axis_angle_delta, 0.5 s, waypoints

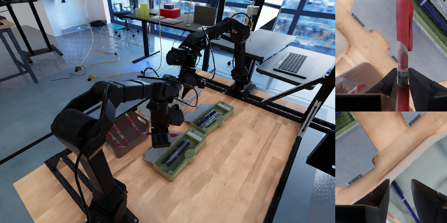R 138 -56 147, 4 27 -96, 63 74 24, 21. L 75 164 120, 16 -14 -98, -70 68 -21, 10. Camera -258 517 629, 49 -59 -64, -77 -63 0

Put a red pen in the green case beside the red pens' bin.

right position: 3.8 -4.7 -2.1; rotation: -0.29 -0.28 0.92 17.5; gripper: 2.1
left position: -5.3 -0.9 -1.7; rotation: -0.23 0.35 0.91 18.3; gripper: 0.0
